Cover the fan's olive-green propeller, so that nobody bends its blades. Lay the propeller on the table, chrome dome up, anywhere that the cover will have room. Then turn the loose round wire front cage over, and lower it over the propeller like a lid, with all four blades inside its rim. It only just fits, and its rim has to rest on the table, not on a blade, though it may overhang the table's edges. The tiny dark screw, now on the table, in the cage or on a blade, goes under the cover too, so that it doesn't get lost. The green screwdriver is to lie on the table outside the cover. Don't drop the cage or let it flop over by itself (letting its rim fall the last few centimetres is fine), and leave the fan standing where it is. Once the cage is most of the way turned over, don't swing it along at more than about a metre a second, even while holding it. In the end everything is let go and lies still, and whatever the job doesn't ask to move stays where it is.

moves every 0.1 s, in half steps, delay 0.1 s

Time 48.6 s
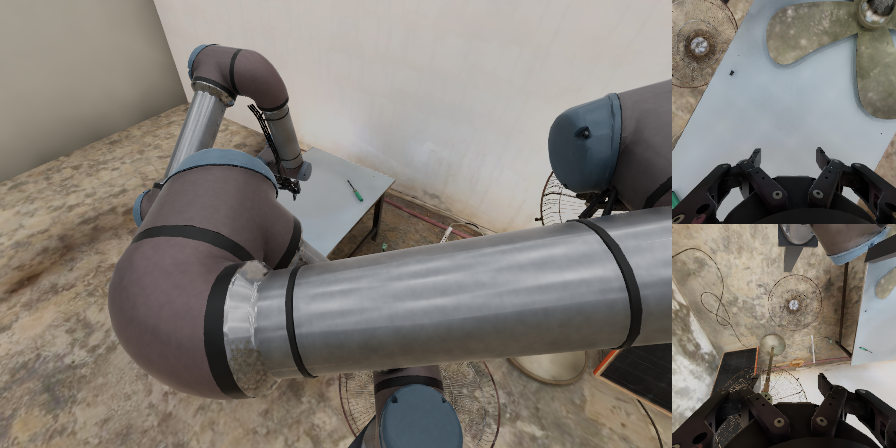C546 R607589333531589532430499571087 L439749527500600500401500512087

L321562388500528500500
L316558367499530501500
L318552348499532501500
L311548321499536501500
L353536353500528500500
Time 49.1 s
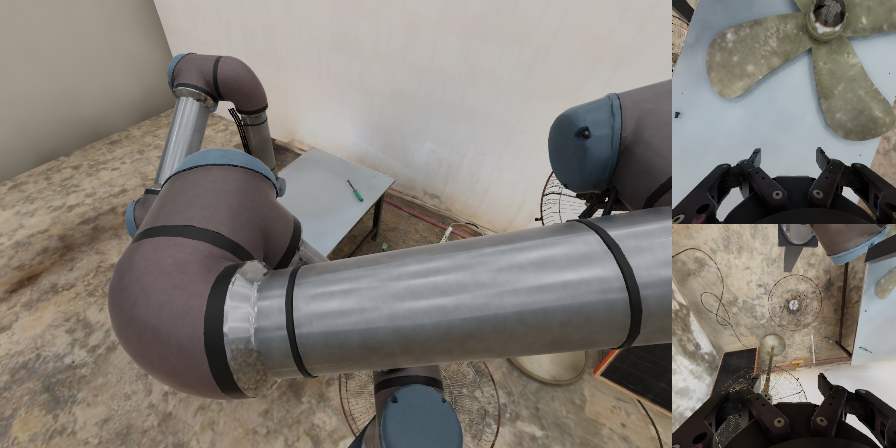C546 R607589333531589532430499571087 L409758509500600500404500528087

L359528338500530500500
L370520330500530500500
L373514313500532500500
L380508303499534501500
L396500305497532500500
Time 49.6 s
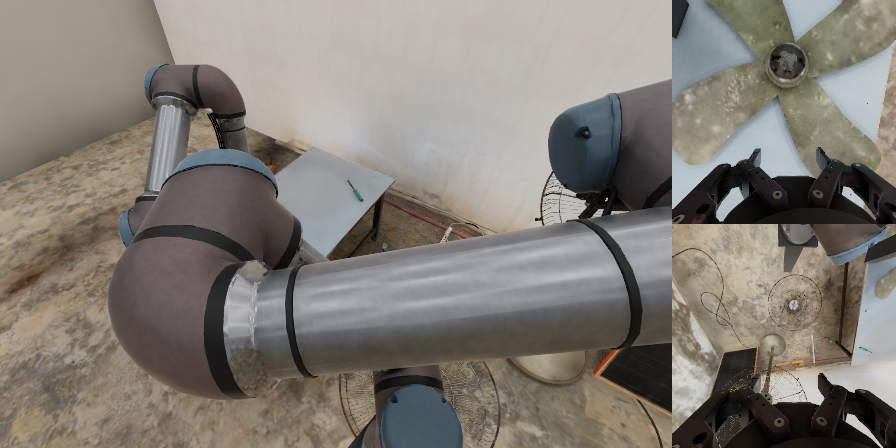C546 R607589333531589532430499571087 L387762484500600501410500544087

L414494317497530500500
L431490334497528500500
L448488360500524500500
L464488387500520500500
L476490417500514500500
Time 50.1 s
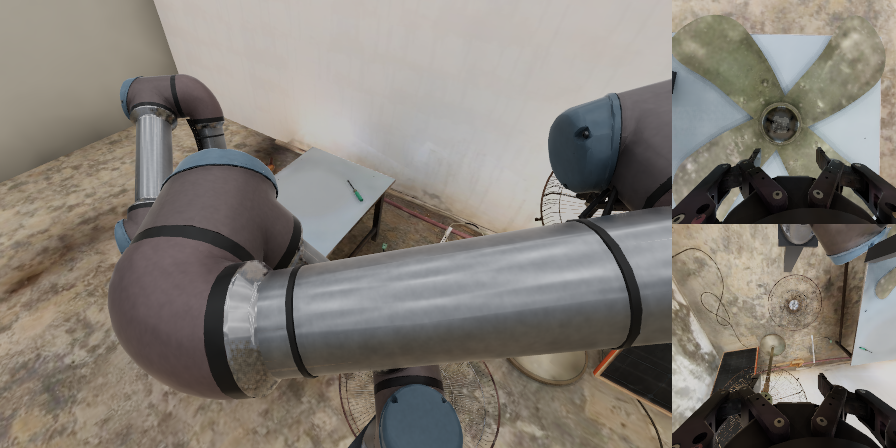C546 R607589333531589532430499571087 L374762460500600500417500556087

L486494446500508500500
L493498467
L497500483
L499502490
L500502494
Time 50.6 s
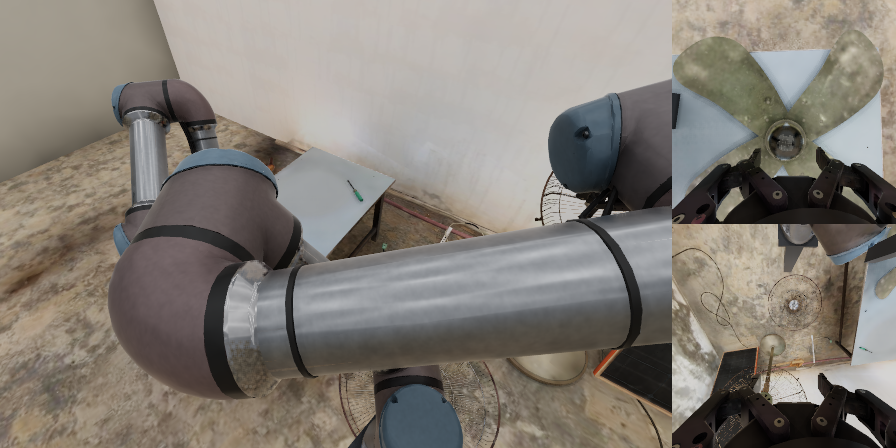C546 R607589333531589532430499571087 L371760450500600500421500561087

L501502496
L501502496
L501502496
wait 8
L499512501
L501524501
L501534501
L501542501
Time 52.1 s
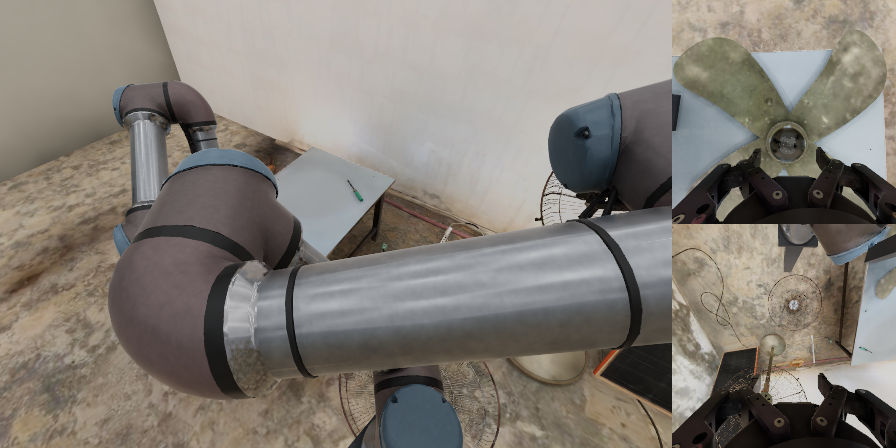C546 R607589333531589532430499571087 L372761449500600500421500561087

L501546501
L501542501
L501544501
L501544501
L501546501
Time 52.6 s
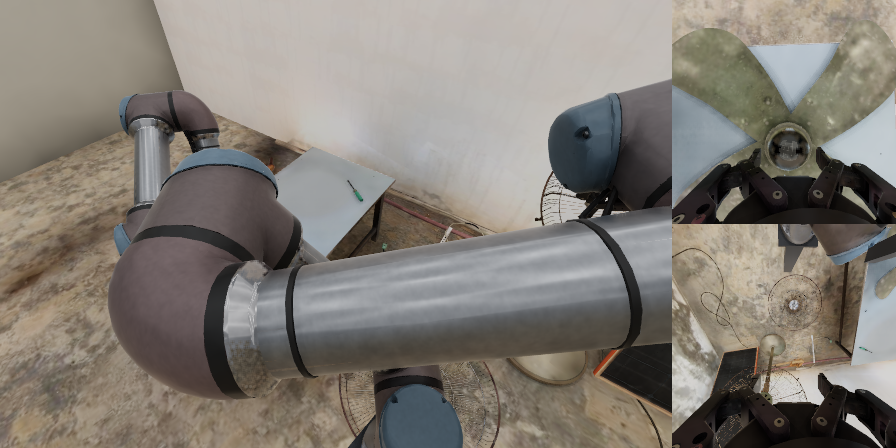C546 R607589333531589532430499571087 L372768449500600500421500561087

L501548501
L503550503
L503544503
L501532501500500500460
L501520501500500500460
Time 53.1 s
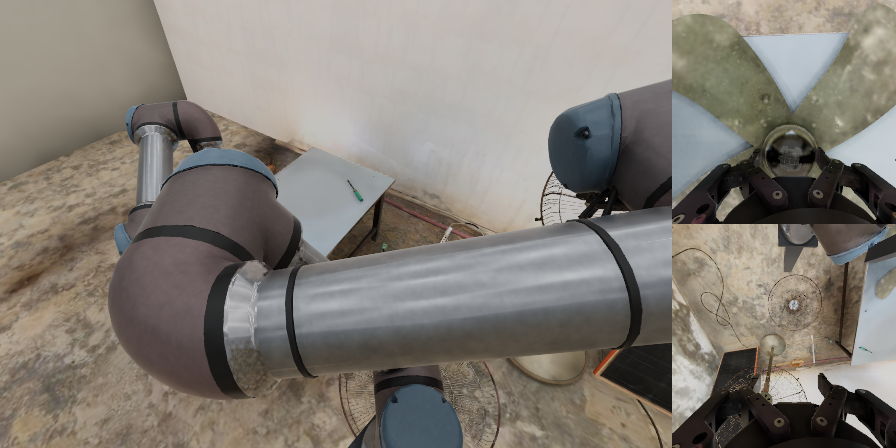C546 R607589333531589532430499571087 L372775449500600500421500561087

L501512501500500500460
L501506501
L501502501500500500460
L503496500500500500460
L501496501500500500460
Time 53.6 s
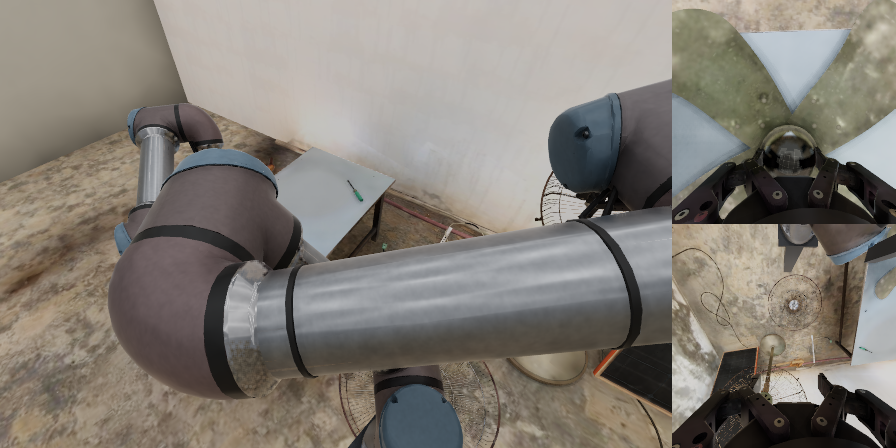C546 R607589333531589532430499571087 L372776449500600500420500561079

L501496501
hold
L500496503
L500498503
L494480511
L489462523
L491436542
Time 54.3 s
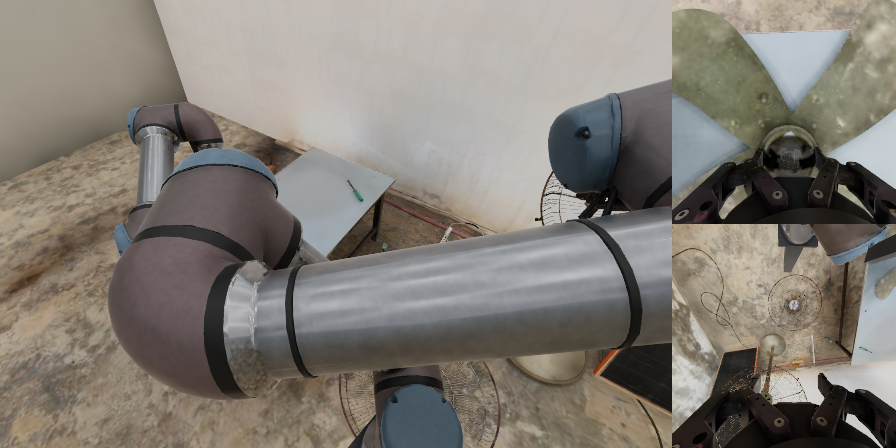C546 R607589333531589532430499571087 L372776449500600500420500561079

L496416561
L515404581
L537400596
L551400605
L562402608
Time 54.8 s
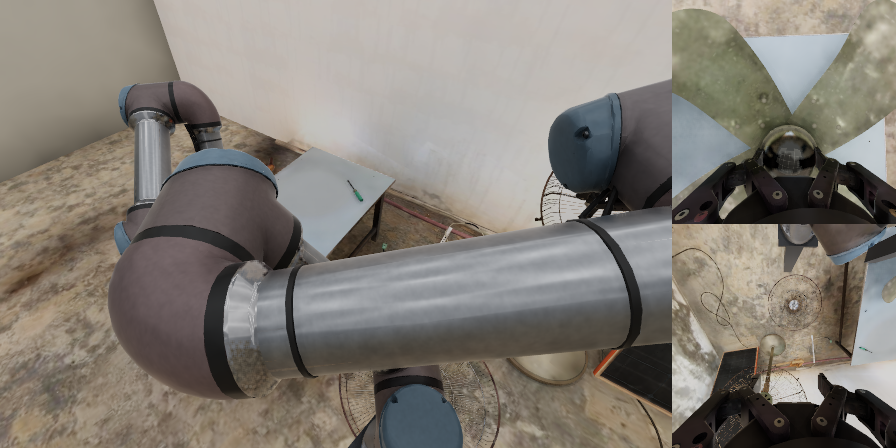C546 R607589333531589532430499571087 L372765457500600500420500561079

L561414598
L555426586
L539448562
L525466540
L513482524
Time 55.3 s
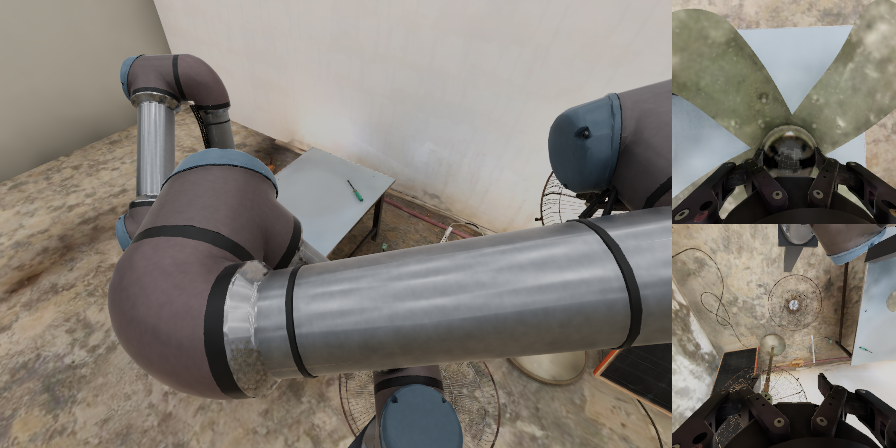C546 R607589333531589532430499571087 L380752471500600500420500561079

L507490513
L503496508
L503498506
L501500504
hold
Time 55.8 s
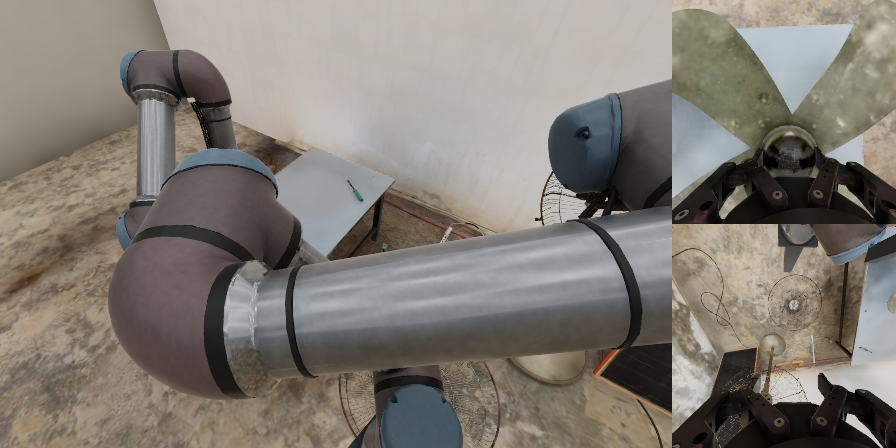C546 R607589333531589532430499571087 L382750474500600500420500561079

hold
L513506518
L551522557
L610544608
L682568652
L664560631
L719574643
L669556602
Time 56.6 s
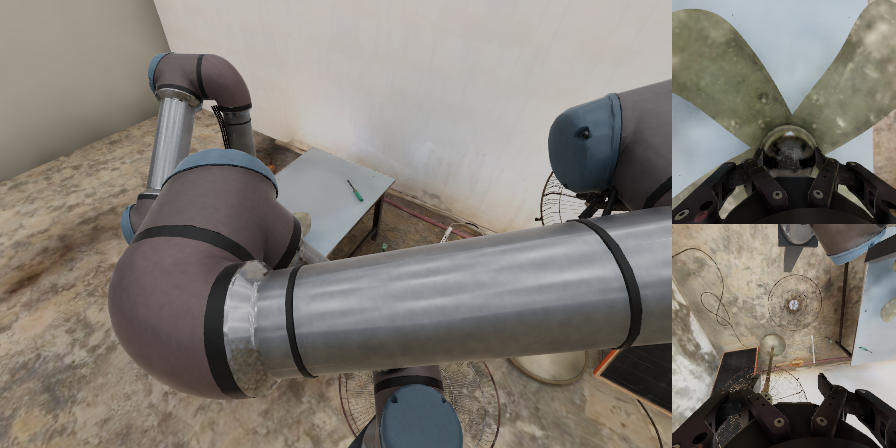C546 R607589333531589532430499571087 L399756489500600500420500561079

L722568607
L754574597
L712560574
L716558559
L675546537
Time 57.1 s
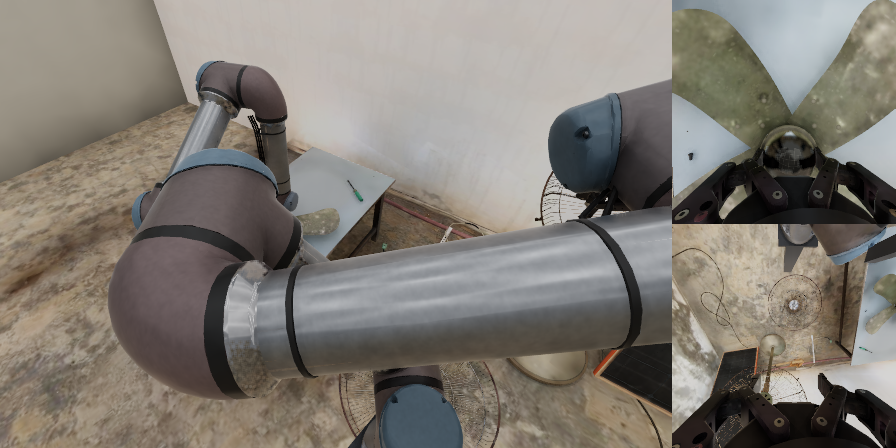C546 R607589333531589532430499571087 L431765505500600500420500561079

L624534523
L581522513
L542512506
L521508501
L508504500
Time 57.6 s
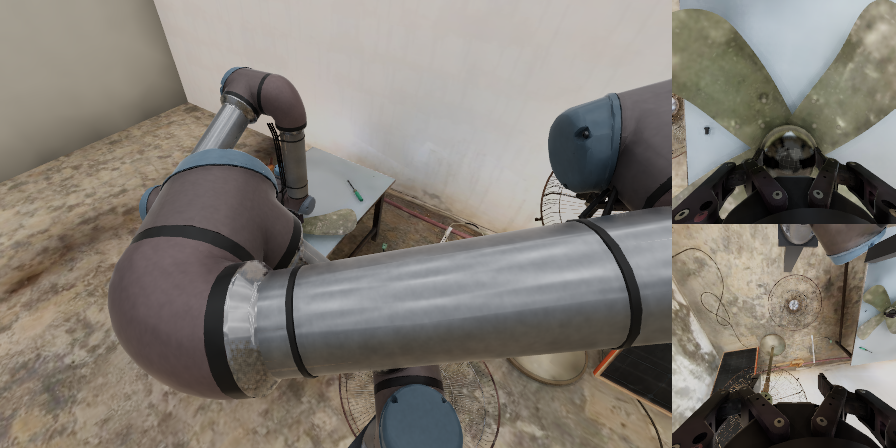C546 R607589333531589532430499571087 L448770509500600500420500561079

L504504499
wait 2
L501514499
L501526499
L500536500
L501544501
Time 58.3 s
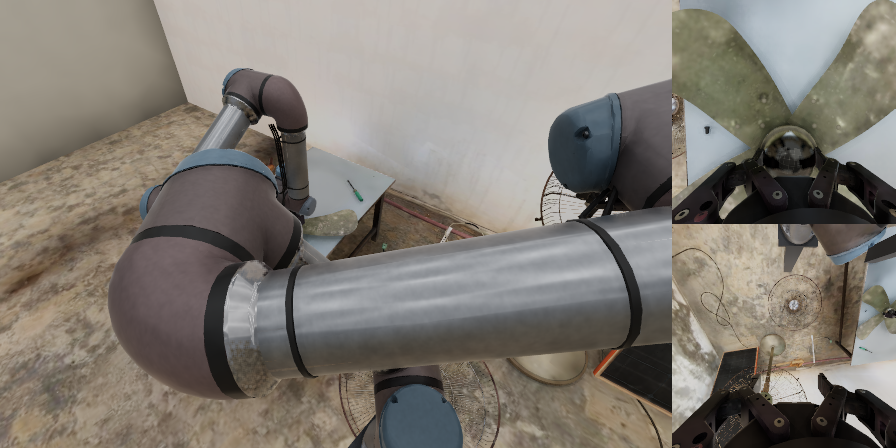C546 R607589333531589532430499571087 L449771509500600500420500561079

L501538501
L501528501500500500514
L500518500500500500508
L500510500500500500508
L500506500500500500508
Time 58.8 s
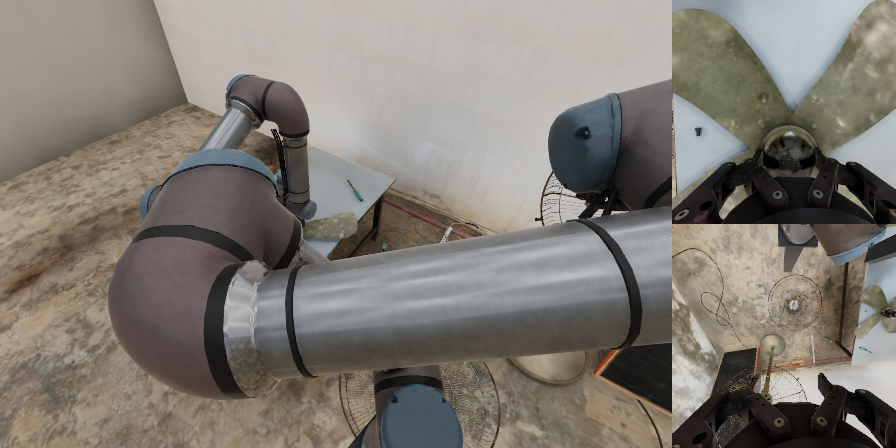C546 R607589333531589532430499571087 L450776509500600500420500561080

L499504499500500500507
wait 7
L500478500
L500454500
L500414500
L501382501
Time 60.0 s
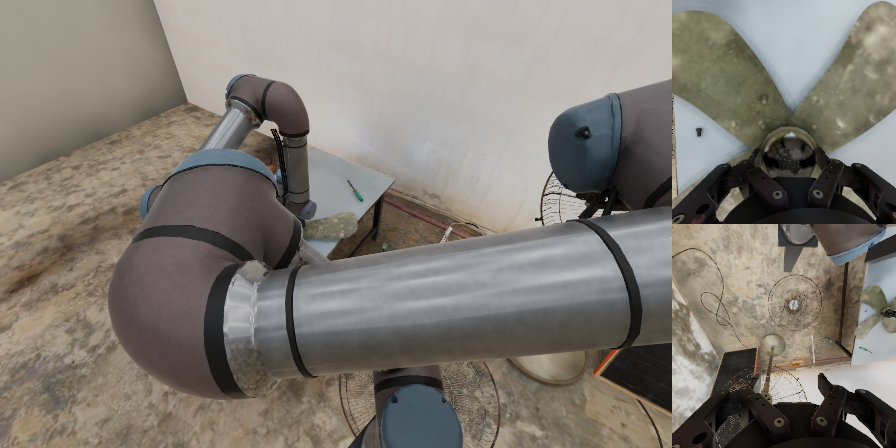C546 R607589333531589532430499571087 L449775509500600500420500561087

L517362486500508497495
L533352473501516496495
L560360449503530494487
L579370429506542492487
L595380417506550492482
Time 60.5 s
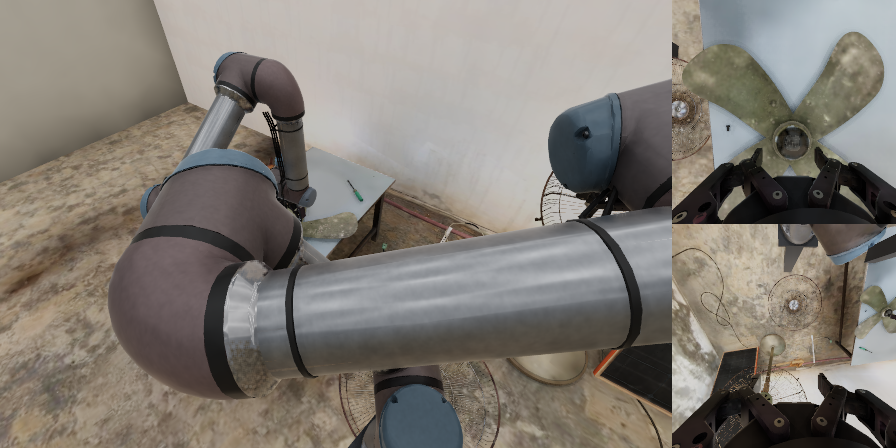C546 R607589333531589532430499571087 L452757507501600500423500564083

L603388408507554490483
L608392404506556489482
L611394401507556487483
L609396403507556487483
L608398404507556487484
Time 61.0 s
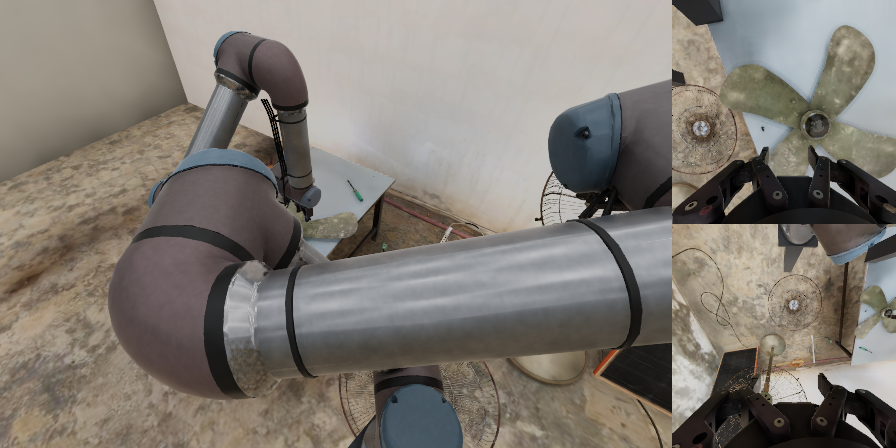C546 R607589333531589532430499571087 L466740494506600502442502582065

L596410415507550490486
L584422425506544492488
L558444448504530493494
L537464466503520497500
L521480482501510499500
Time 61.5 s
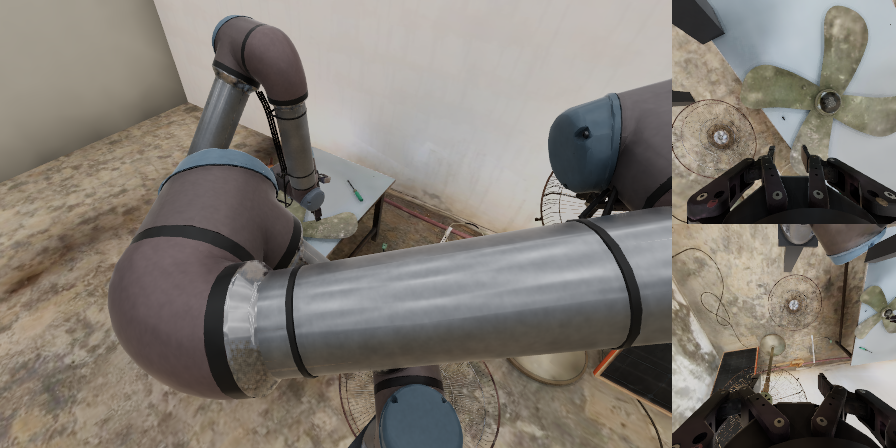C546 R607589333531589532430499571087 L481726481512599503467501594045

L511488492
L507494496
L504496499
hold
hold
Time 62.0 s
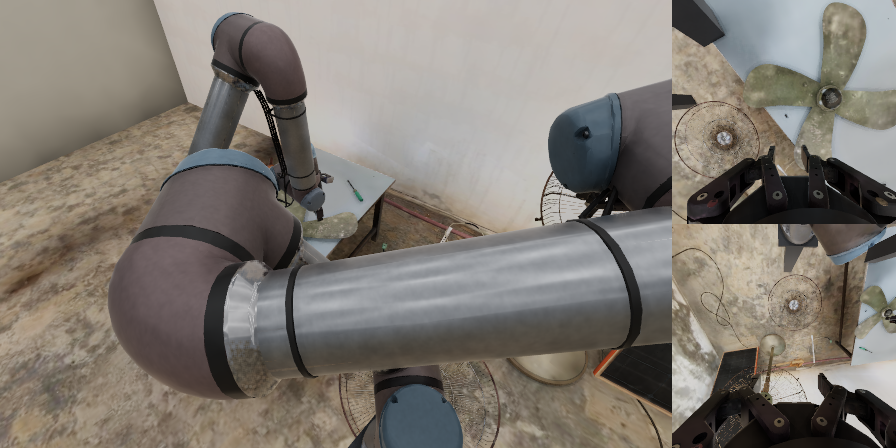C546 R607589333531589532430499571087 L483725479513599503470501595045

hold
L508502500501502499500
L528514500501508499500
L561532496503516497500
L600558490504526496500
L641584481506538494500
L680614462508548494500
L709642438508558494500
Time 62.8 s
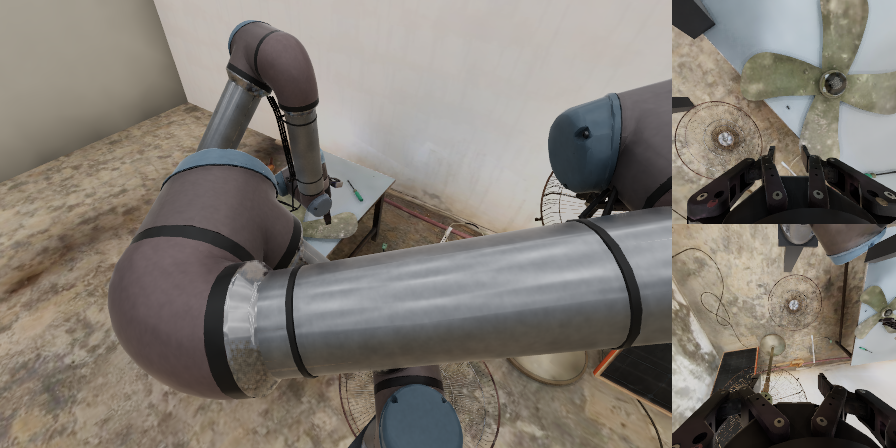C546 R607589333531589532430499571087 L494730478515599504479499598045

L670618444507548496500
L681642418508554494500
L687666387509562492500
L649638403507550493500
L659668367509558492500
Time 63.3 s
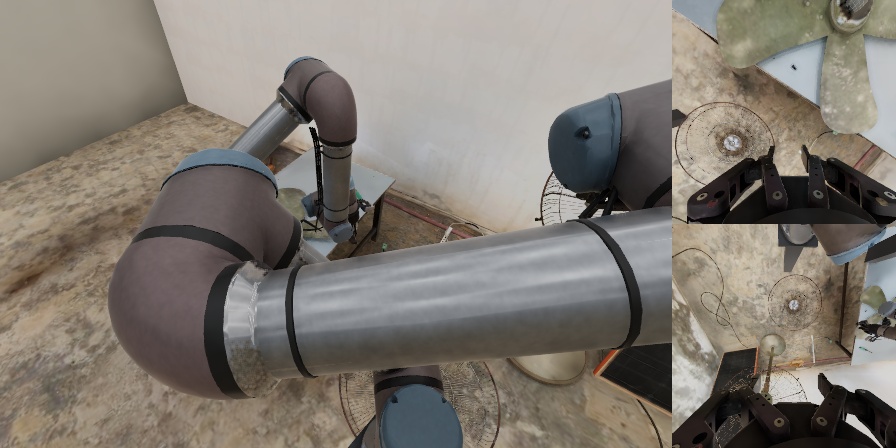C546 R607589333531589532430499571087 L522750468519598503507495600045

L655696332509566492500
L621662357507554493500
L614690322507562490500
L577642364504546493500
L568674328507556490500
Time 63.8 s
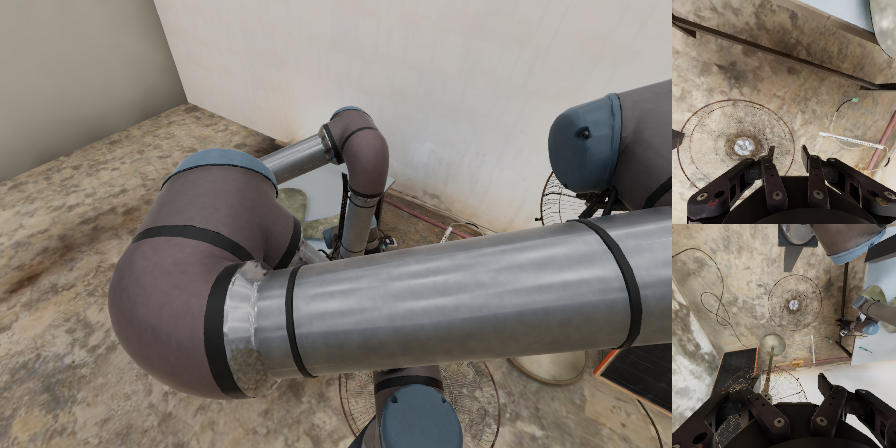C546 R607589333531589532430499571087 L544776447523597501537491593045

L553702295507566490500
L536668329506554492500
L513690303506562489500
L500640356506546492500
L479662334504552490500
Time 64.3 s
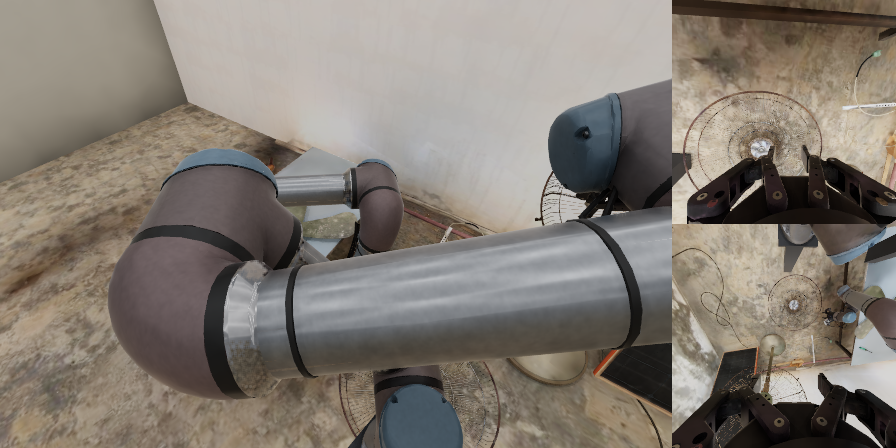C546 R607589333531589532430499571087 L552802420528596496562486578045

L454678320506558489500
L455646356504548490500
L431656349504554490500
L413654356504556490500
L394656360503558489500
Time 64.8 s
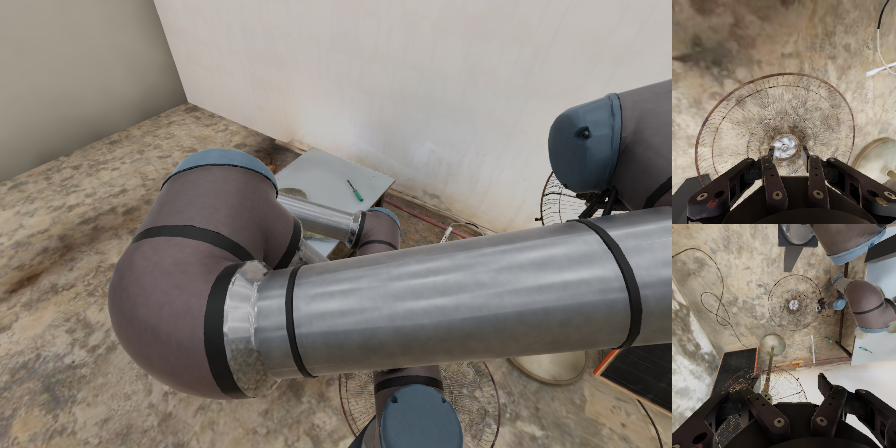C546 R607589333531589532430499571087 L547825396531595490579480558045

L384648372503556489500
L384630395503550489500
L397604419503542492500
L420576445501530493500
L446548469501520496500
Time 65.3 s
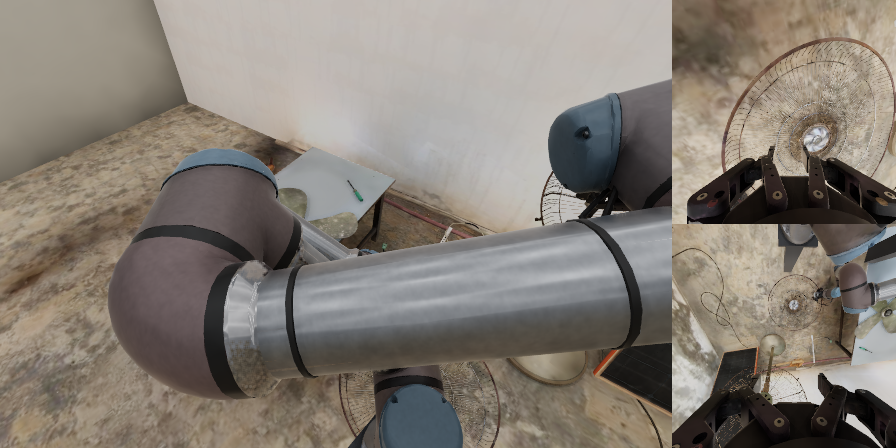C546 R607589333531589532430499571087 L532846378532593483590475534045

L468528484500512497500
L482514493
L490508499
L493504499
L496502499
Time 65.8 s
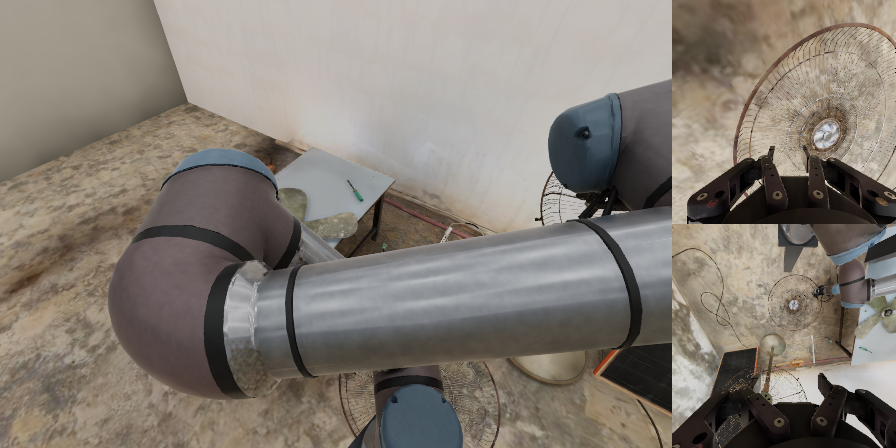C546 R607589333531589532430499571087 L527850375533593481592473528045

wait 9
L492508497501502499500
L482514496501506499500
L473520493501508499500
L467524490501510499500
L465528490500512497500
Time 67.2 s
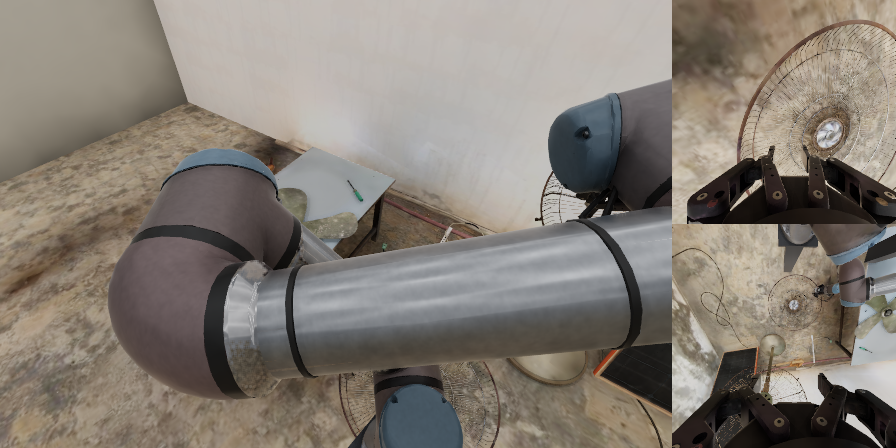C546 R607589333531589532430499571087 L525852374533593481593473526045

L463528489500512497500
L470524490500510497500
L470524490500510497500
L470524490500512497500
L466526489500512497500
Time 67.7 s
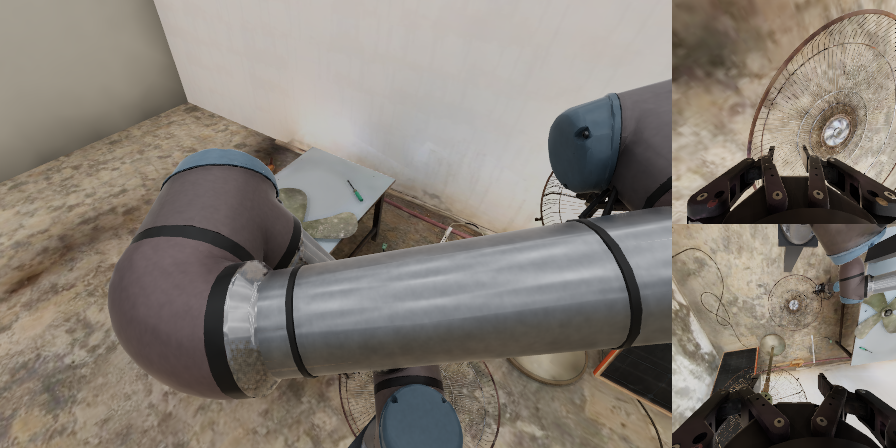C546 R607589333531589532430499571087 L520856373533592479594471521045

L463526489500512497500
L463528489501512499500
L462528487501514499500
L470524490501510499500
L470524490500512497500
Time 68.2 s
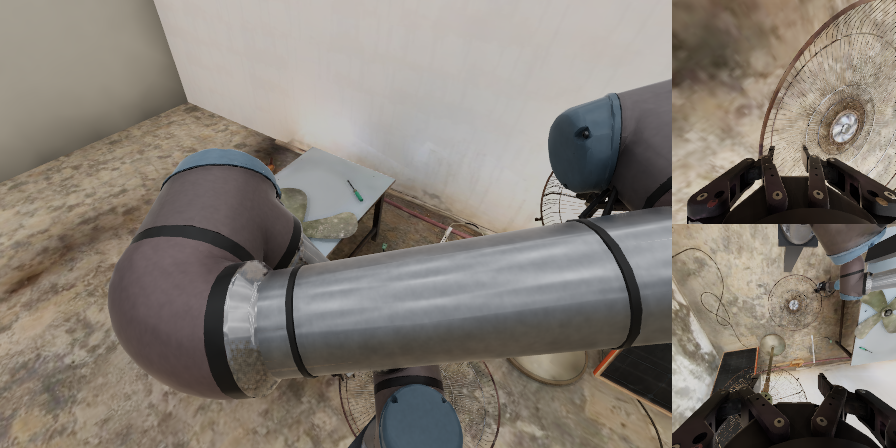C546 R607589333531589532430499571087 L514860371532592477594470515045

L469524491500510497500
L467526490500512497500
L465526490500512497500
L463528489500512497500
L463528489500512497500
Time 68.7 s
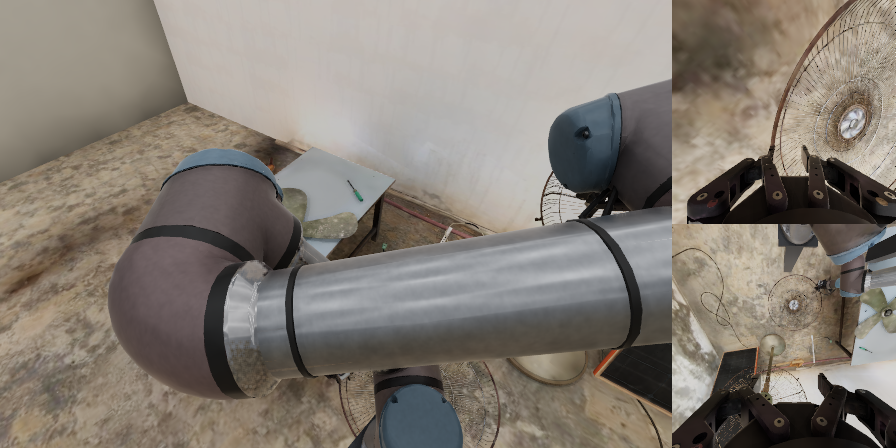C546 R607589333531589532430499571087 L509864369532591475595469509045

L470524490501510499500
L482524490501508499500
L493526490
L503528492
L506528492
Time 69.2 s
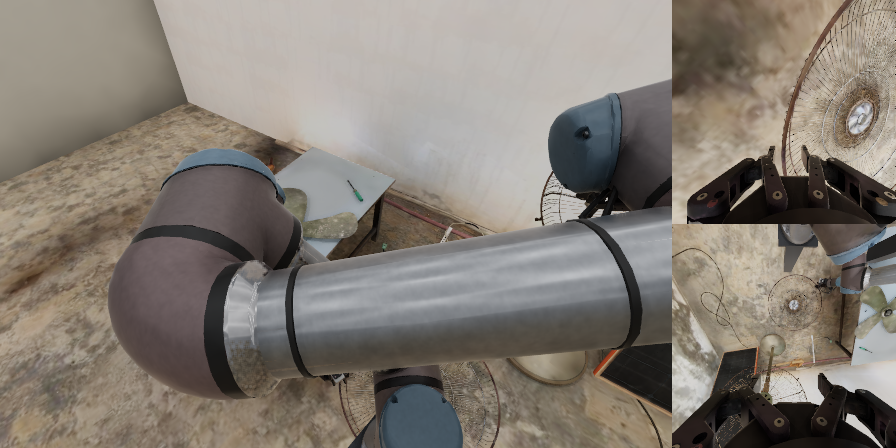C546 R607589333531589532430499571087 L506867368532591474595468505045

L507528493
L508526494
L508524494
L507522496
L507520496
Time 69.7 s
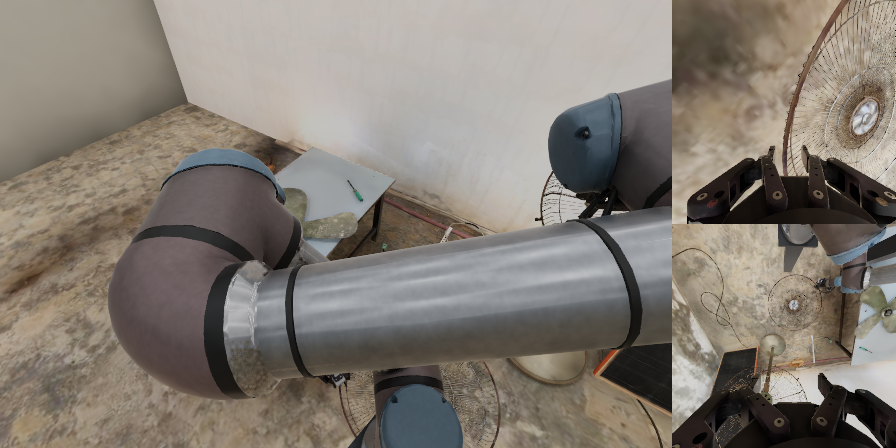C546 R607589333531589532430499571087 L507872366532591474595468504045

L506518497
L504516496
L504514496
L504512496
L503512497
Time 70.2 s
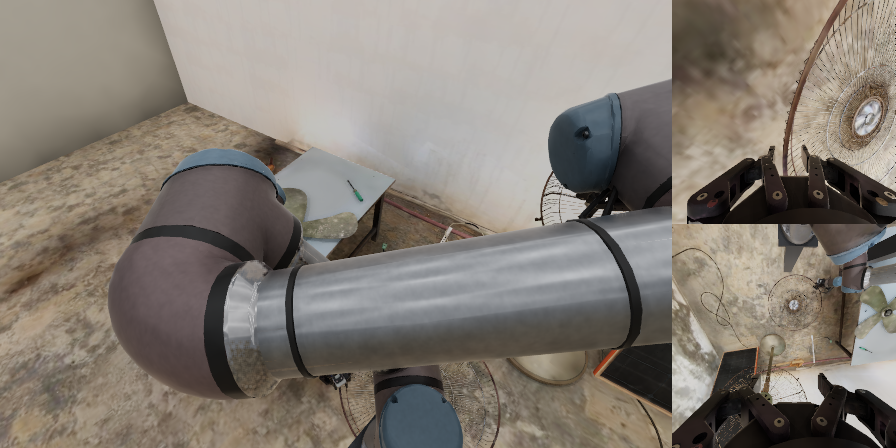C546 R607589333531589532430499571087 L507874366532591474595468504045

L504510499
L504510499
L504510499
L503510500
L501508499
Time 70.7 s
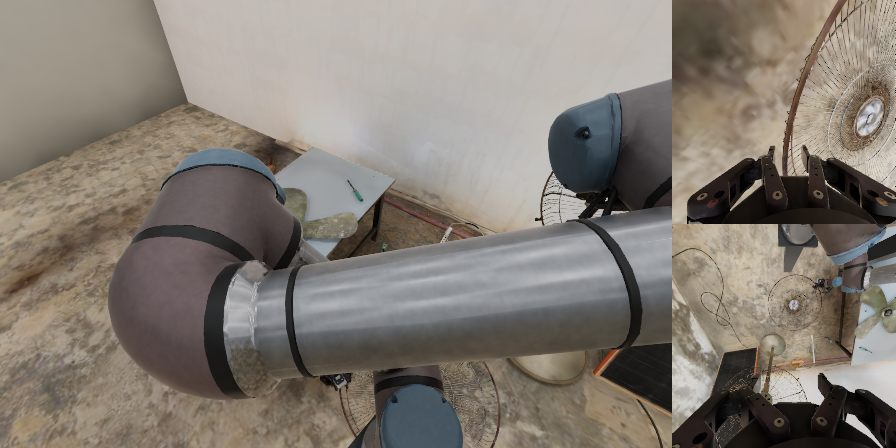C546 R607589333531589532430499571087 L508875365532591474595468504045

L501508499
L501508499
L504508499
L504508499
L504508499
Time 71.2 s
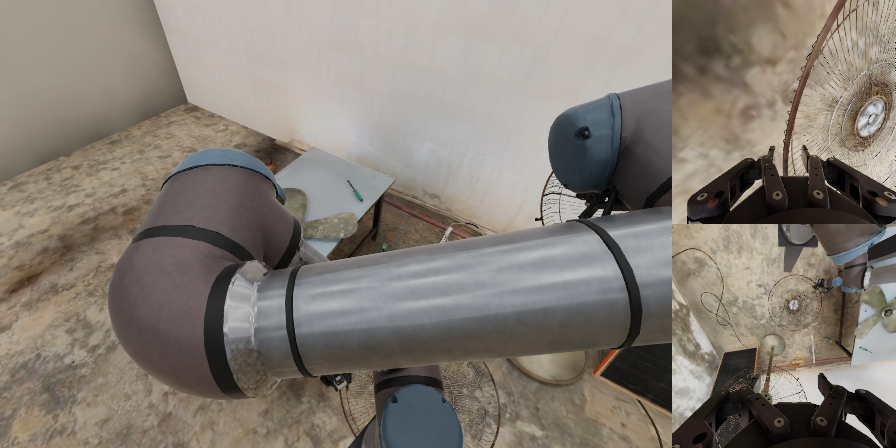C546 R607589333531589532430499571087 L508877365532591474595468504045

L503508500
L501506499500500500460
L500504500500500500460
L500502500500500500460
hold
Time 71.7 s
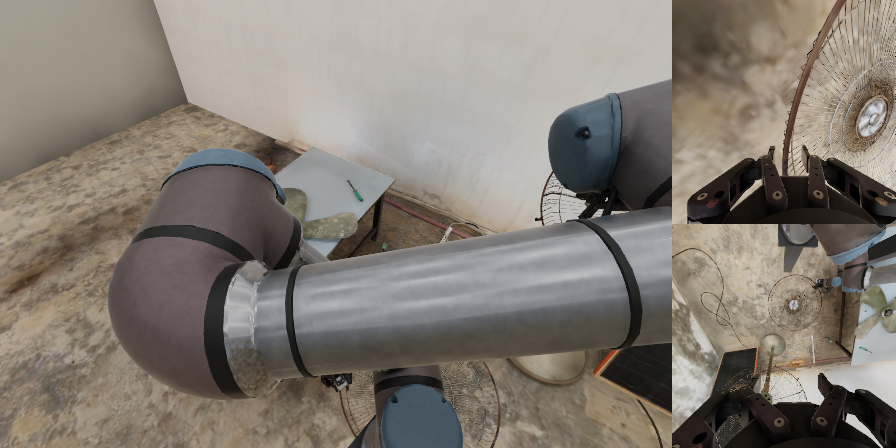C546 R607589333531589532430499571087 L509878365532591474595468504044

L500502500500500500470
L500502500500500500486
L501500501500500500494
L501500501500500500494
L501500501500500500494
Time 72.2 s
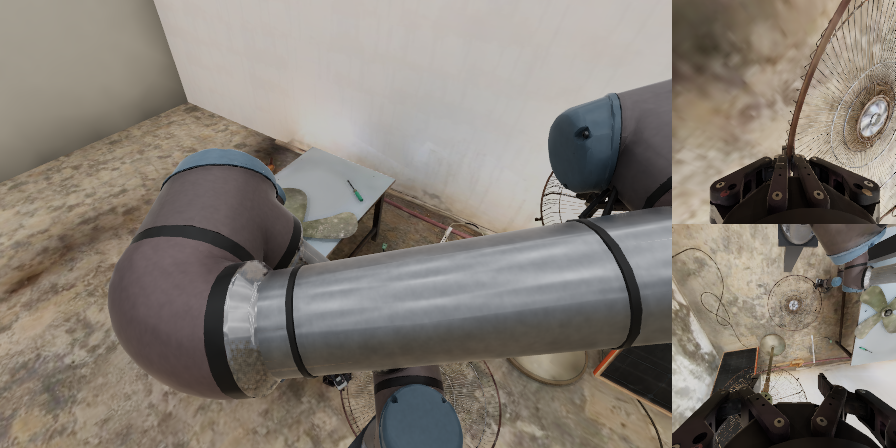C546 R607589333531589532430499571087 L509878365532591474595468504005

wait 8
L507478507500502506494
L514458514500504511494
L520438523500506517494
L525422526500508520495
L534394540500510525495
L539368554500514531495
L544346567500516534495
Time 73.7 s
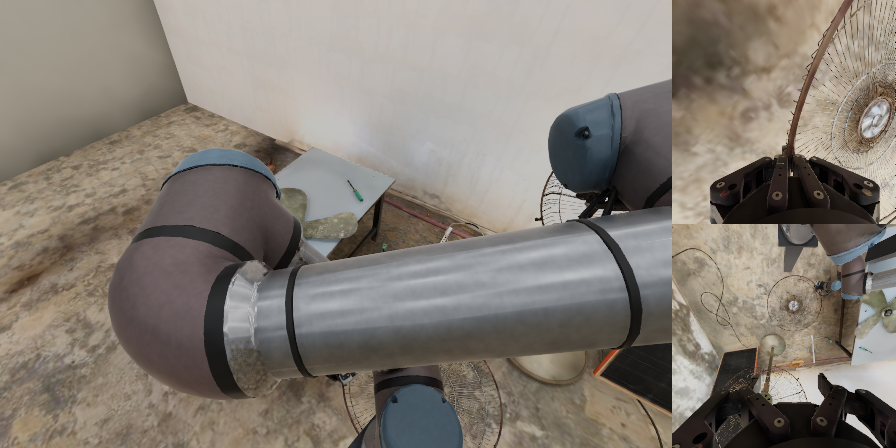C546 R607589333531589532430499571087 L511870368524593473597475501005

L535374555500512528495
L537366562500514528495
L535362569500514528495
L539348579501516530495
L531378565500512523495
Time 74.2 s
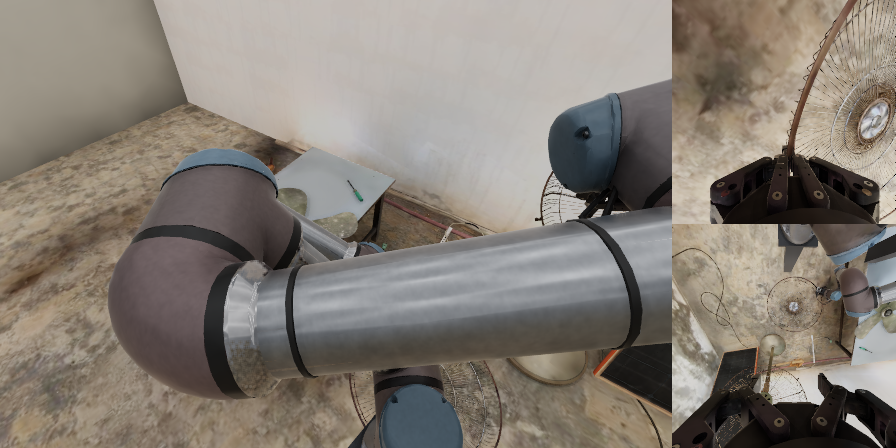C546 R607589333531589532430499571087 L517849378505596473599493493005

L534370571501514524495
L534364576501514524495
L539350585504518527495
L531378568503514523495
L531372574503516523495
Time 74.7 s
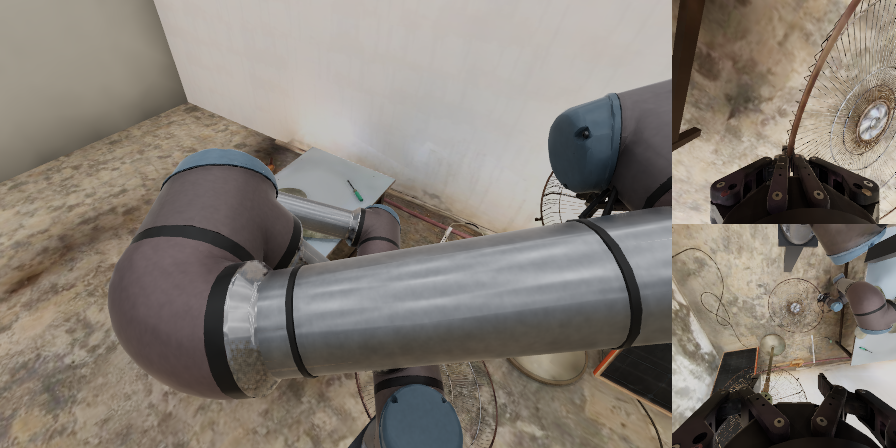C546 R607589333531589532430499571087 L522829389490596474599506485004

L532364578504516524495
L537350585506518528495
L531378568506514523495
L531368571506514525495
L531360574507516527495
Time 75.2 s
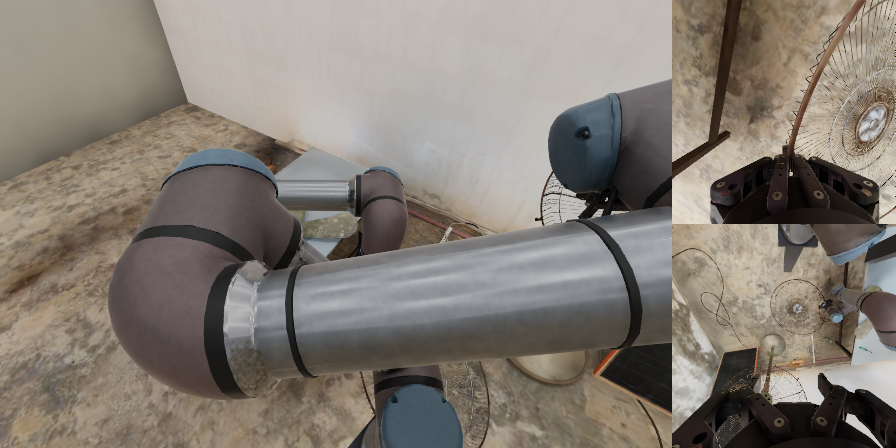C546 R607589333531589532430499571087 L527811399477595477596518478004

L534344579508518531495
L527374564508514525495
L528364565508516528495
L530356567511516531496
L532340572513518535496
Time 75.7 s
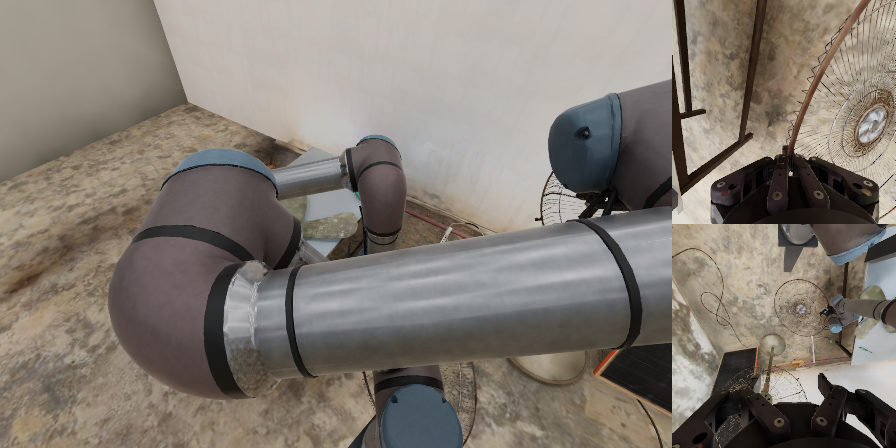C546 R607589333531589532430499571087 L531790410460590484589534471004

L527370558511514528496
L525358559513516533496
L524350561514518537496
L522334562518518544496
L518366550515516535496
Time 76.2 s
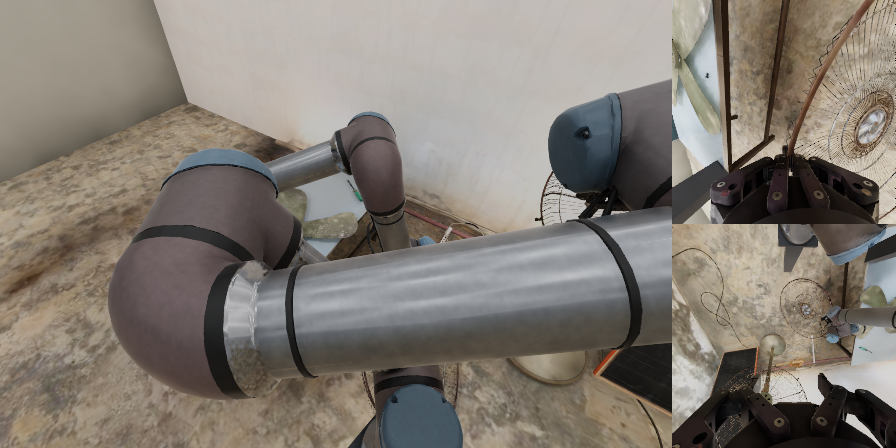C546 R607589333531589532430499571087 L534772418446584493580549467004

L518358550518516538496
L515360544523516542496
L514354542525516548496
L513338544528518551496
L510324547530520552496
